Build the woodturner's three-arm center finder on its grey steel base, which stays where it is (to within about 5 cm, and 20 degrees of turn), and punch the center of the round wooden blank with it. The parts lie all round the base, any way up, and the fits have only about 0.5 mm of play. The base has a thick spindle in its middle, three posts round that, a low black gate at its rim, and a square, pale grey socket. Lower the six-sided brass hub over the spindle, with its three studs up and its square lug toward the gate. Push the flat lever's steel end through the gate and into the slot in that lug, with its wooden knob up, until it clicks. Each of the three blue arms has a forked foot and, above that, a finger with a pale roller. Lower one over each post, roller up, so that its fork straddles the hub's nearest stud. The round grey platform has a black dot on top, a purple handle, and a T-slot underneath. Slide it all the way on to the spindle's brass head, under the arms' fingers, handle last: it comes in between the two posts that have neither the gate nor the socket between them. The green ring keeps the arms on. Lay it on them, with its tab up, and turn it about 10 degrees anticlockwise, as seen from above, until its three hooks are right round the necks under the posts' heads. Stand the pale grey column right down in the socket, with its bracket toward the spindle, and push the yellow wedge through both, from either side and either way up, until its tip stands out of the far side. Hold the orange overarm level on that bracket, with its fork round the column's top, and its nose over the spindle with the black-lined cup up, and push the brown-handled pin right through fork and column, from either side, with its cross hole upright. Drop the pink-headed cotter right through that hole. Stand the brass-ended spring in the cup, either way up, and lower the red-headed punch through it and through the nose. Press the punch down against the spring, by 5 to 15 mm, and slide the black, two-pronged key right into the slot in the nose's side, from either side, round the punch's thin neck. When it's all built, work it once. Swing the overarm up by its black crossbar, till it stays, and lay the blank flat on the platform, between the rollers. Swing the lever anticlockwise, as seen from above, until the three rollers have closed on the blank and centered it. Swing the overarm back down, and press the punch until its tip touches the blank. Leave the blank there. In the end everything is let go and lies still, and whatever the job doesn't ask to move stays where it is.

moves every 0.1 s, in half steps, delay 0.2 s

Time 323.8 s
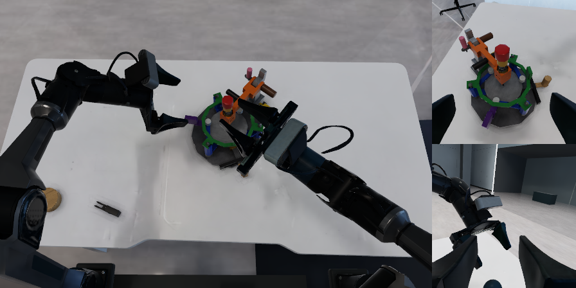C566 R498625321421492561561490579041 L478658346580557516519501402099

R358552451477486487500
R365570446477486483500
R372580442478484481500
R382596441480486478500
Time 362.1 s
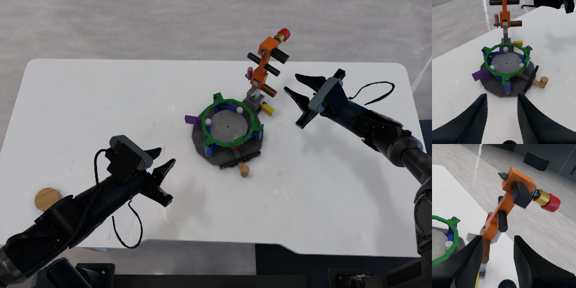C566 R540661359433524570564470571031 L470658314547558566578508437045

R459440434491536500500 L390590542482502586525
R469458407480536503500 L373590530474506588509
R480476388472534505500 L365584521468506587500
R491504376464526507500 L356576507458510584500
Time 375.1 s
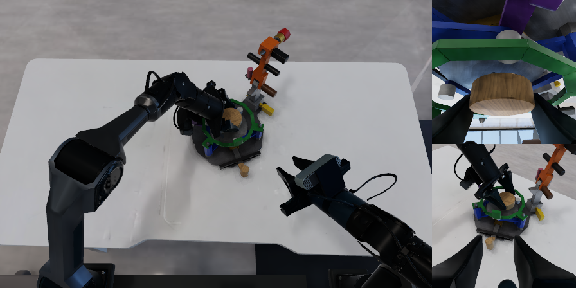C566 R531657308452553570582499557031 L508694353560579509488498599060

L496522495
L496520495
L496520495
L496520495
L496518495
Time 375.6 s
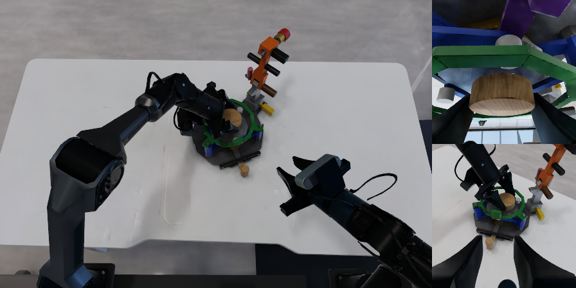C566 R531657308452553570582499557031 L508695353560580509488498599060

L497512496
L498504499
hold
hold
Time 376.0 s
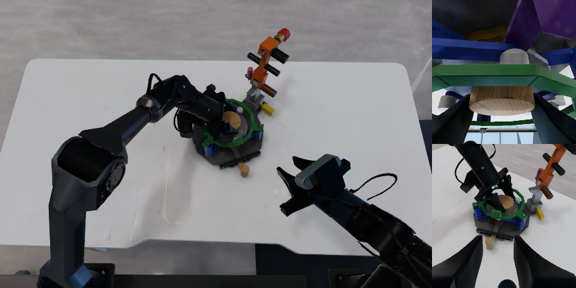C566 R531657308452553570582499557031 L507697352559580508488499599060

R478508495495494504507 L500502500500500500514
R457516490491488511507 L500502500500500500511
R426524482487482520500 L500500500500500500508
R403532476484478525500
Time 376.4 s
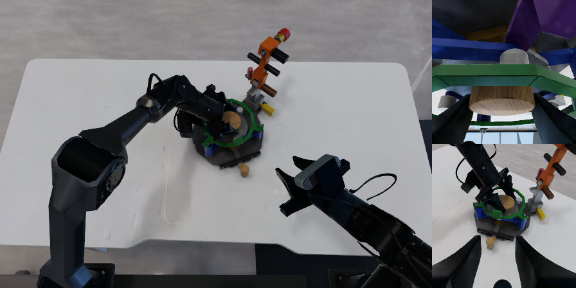C566 R530657307449553568581501559037 L507697353559580508487499599070

R389548473480482532500 L492492498
R382556473478486536500 L485482498
R402558482482498533500 L470458497
R441546495490508522500 L474458497
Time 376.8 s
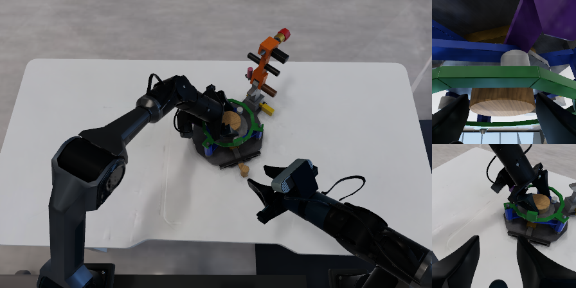C566 R512665303434551555571519567037 L507698352559580508487500599070

R458552506493518517500 L463444497
R482572520499530506500 L457440483516514509500
R499594527504538497500 L449432472531526515500
R535598536514544483500 L452432462547540522500
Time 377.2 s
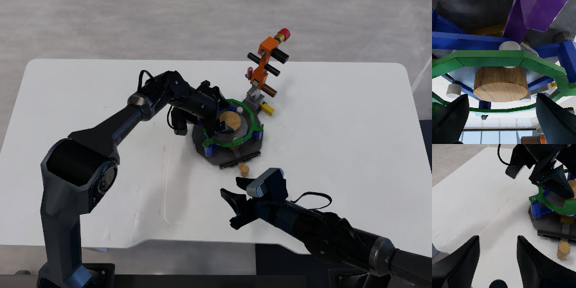C566 R502675302432549554572533561037 L502690352559580509488498599070

R561592538520550472500 L454438459558550528500
R576574536526544466500 L458444456563554530500
R584560530525540463500 L463446456567556532500
R569542532522530469500 L464446457567558532500
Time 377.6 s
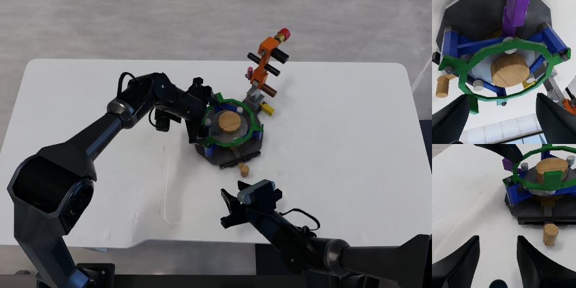C566 R507691307453551572588519544037 L494680345552584517515472595070

R551532531518520476500 L465446460567558532500
R529524530511512483500 L464448462566558534500
R514518528508506490500 L464450462566558534500
R508508523505504496500 L465452460566558534500
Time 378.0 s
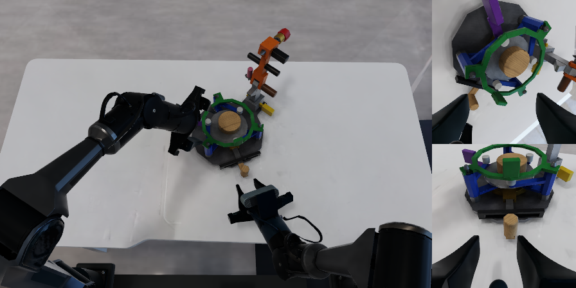C566 R515697311469549582594503534037 L489673337545584531549448570070

R503500515 L465452460566558534500
R502498508 L467452461566558534500
R503498506 L467454461566558534500
R505498507 L470456460567558535500
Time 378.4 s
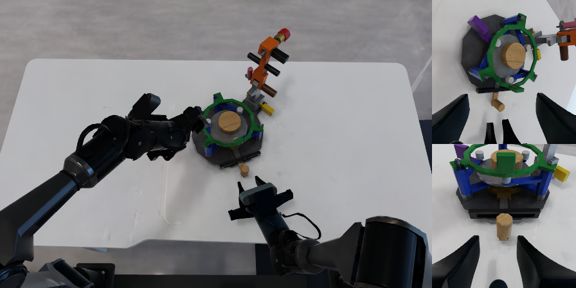C566 R515699313471549582594500533037 L483666329543579544576443530070

R505496507 L472458459567558535500
R503498506 L475462459567556535500
R503498504 L477464460566554534500
L480468462560548531500
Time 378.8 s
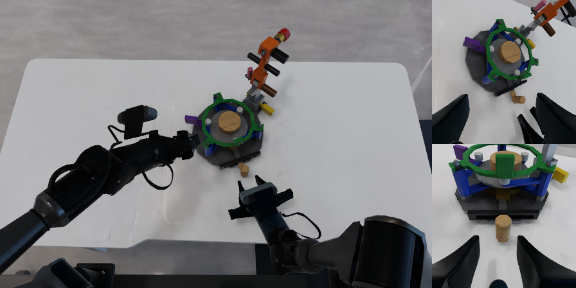C566 R516699313472548583595500533037 L477661322545570555589456484070

L483470465557546529500
L489474471548538524500
L490476476541532521500
L494478478536526518500
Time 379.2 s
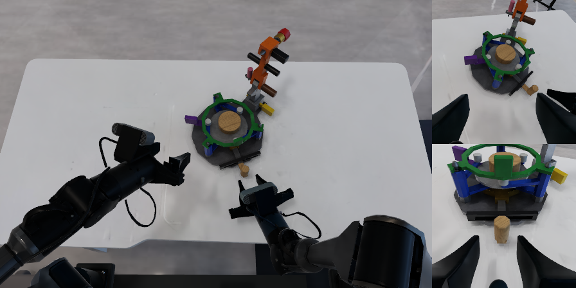C566 R516699313472548583595500532037 L474658315549561562585481451070

L494480478537526516500
L498484487526518510500
L500486496516510504500
L503486499509504500500
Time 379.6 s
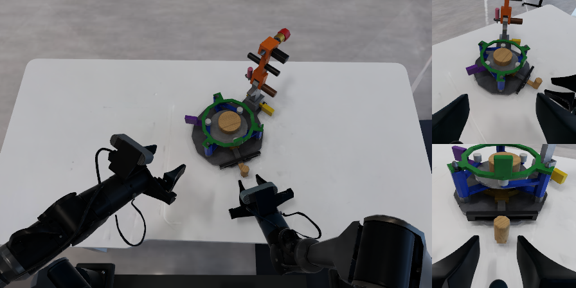C566 R516699313472548583595500532037 L473657312552555565579497439070

L503486499507502499500
L503486499505502498500
L502488501
L502490501
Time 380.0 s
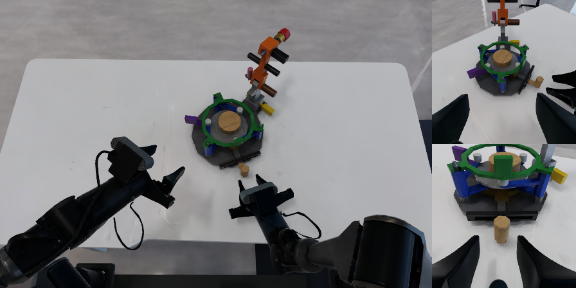C566 R516699313472548583595500532037 L473656312552554566578500437070

L502492501
L499494502
L499496502
hold
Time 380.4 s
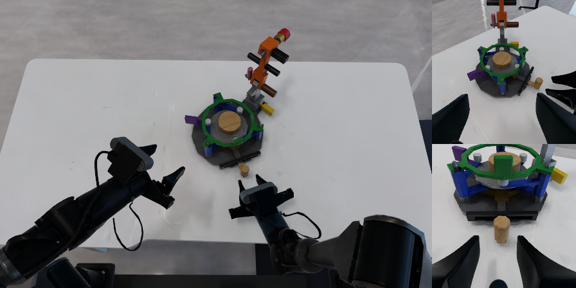C566 R516699313472548583595500532037 L473655312553553566577501437070

hold
hold
R500506512
R500512525
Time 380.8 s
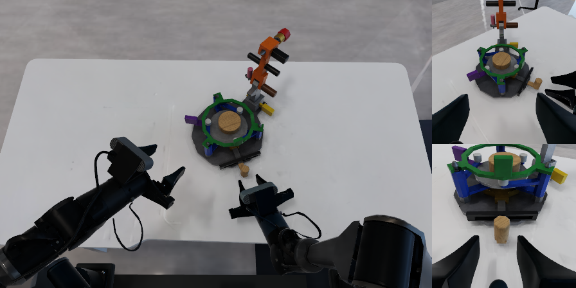C566 R516699313472548583595500532037 L473655312554553566577501436070

R493518533
R488520534
R487520532
R487518527
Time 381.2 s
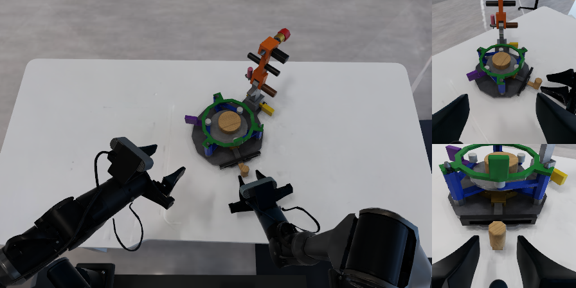C566 R516701318472548583595500532037 L473655312554553565577501436070

R491516520
R491512516
R494510510
R496508507
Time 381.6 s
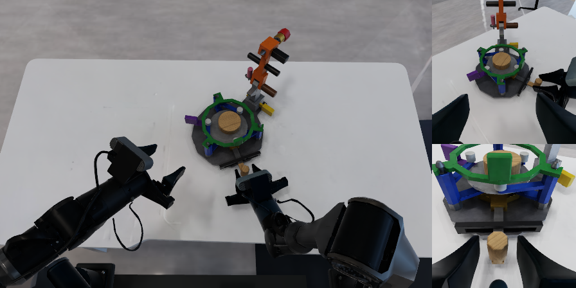C566 R514703322472548583595500532037 L473655312554553566577501436070

R498506503
R500506500
R498504499
R498504499
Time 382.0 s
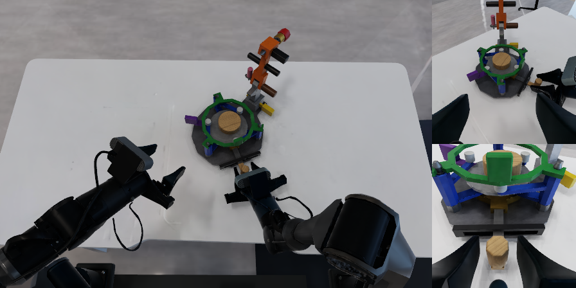C566 R514703323472548583595500532037 L473655312554553566577501437070

R498504499
R499504497
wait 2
R500502500500502500495
R500502500500502500495
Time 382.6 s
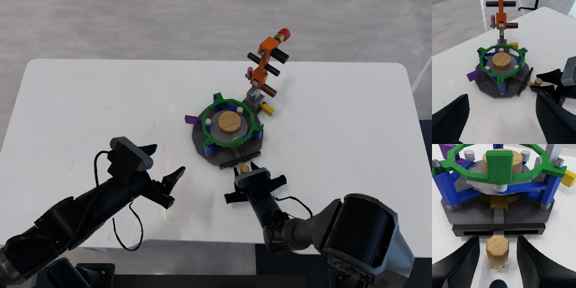C566 R514704323472548583595500532037 L473655312554553566577500437070

R498500499500500500495
R500498500500502500495
R502498501500502500495
R502498501500502500495
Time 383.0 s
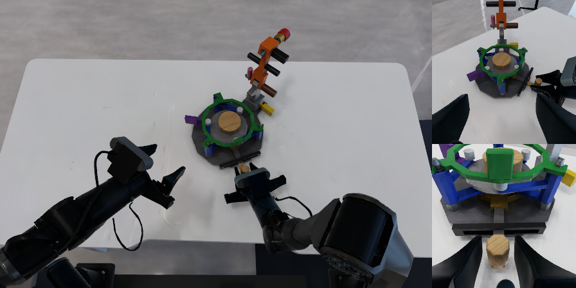C566 R514704324472548583595500532030 L473655312554553566577500436070

R500500500500500500495
R498500499500500500495
R498500499500500500495
R498500499500498500495
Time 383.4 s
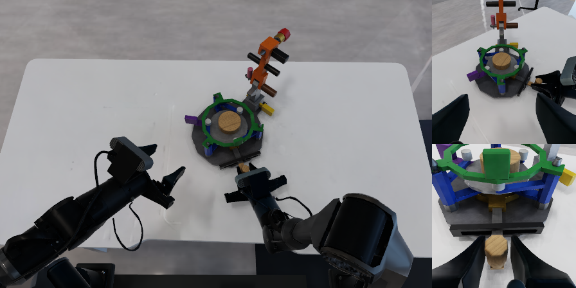C566 R514704324473548583595500531023 L473655312554553566577500437070

R500500500500500500495
R501500498500500500495
R500500500500498500495
R500500500500500500508
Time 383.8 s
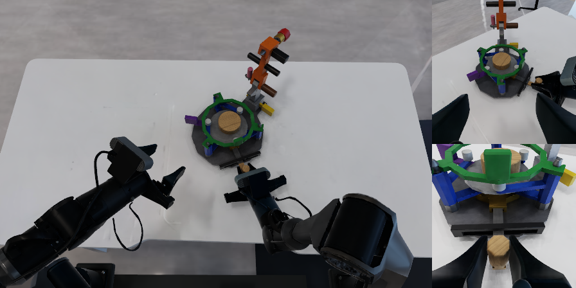C566 R514704324473548583595500531020 L473655312554553566577500437070

hold
hold
hold
R503500502500498500500
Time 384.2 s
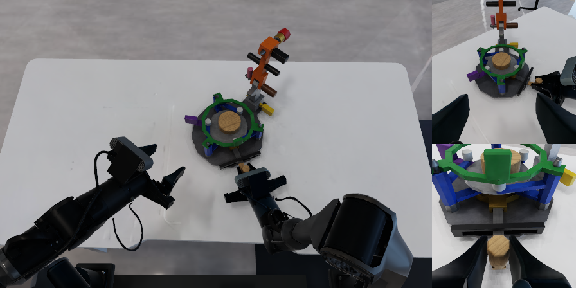C566 R514704324473548583595500531020 L473655312554553566577500437070

R507500504500496500500
R511500504500490500500
R500500500500500500500
R500500500500500500500
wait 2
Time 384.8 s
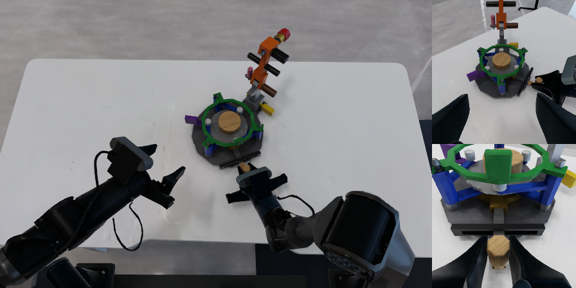C566 R514704324471548583594500533020 L473655312554553566577500437070

hold
R503500502500498500500
R505502503500494500500
R510502506500490500500
R515500506500486500500
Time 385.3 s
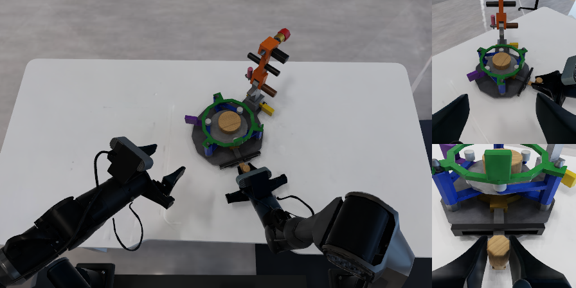C566 R514704324470548582594500534020 L473655312554553566577500437070

R500500500500500500500
R500500500500500500500
hold
hold
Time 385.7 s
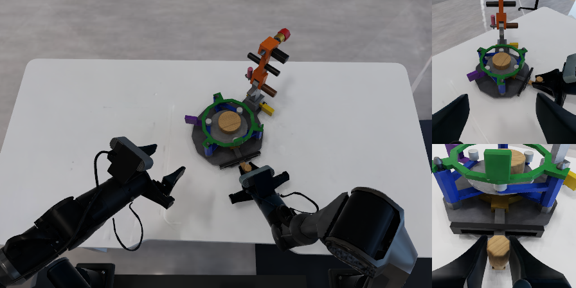C566 R515704324467548581593500538020 L473655312554553566577500437070

hold
R503502502500496500500
R506502501500494500500
R511500504500490500500
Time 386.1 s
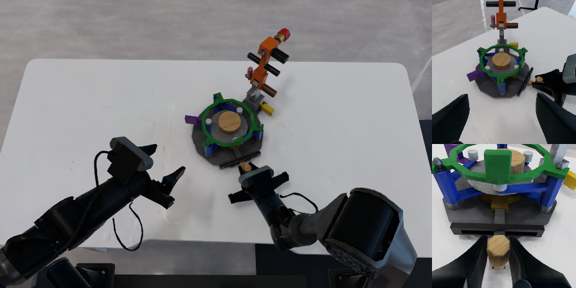C566 R515704324466548581592500538020 L473655312554553566577500437070

R500500500500500500500
R500500500500500500500
hold
hold
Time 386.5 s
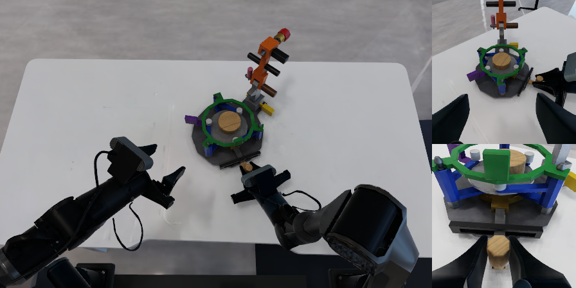C566 R515704324464548580591500541020 L473655312554553566577500437070

hold
R503500502500498500500
R505500503500494500500
R510500506500490500500
R500500500500500500500
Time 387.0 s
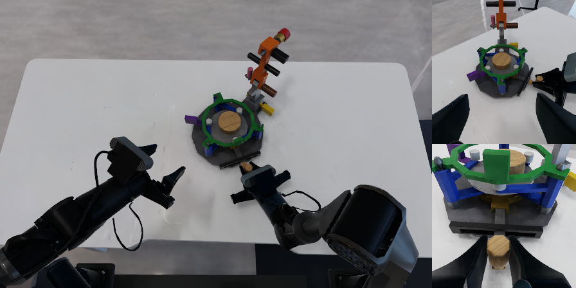C566 R515704324463547580591500542020 L473655312554553566577500437070

R500500500500500500500
hold
hold
hold
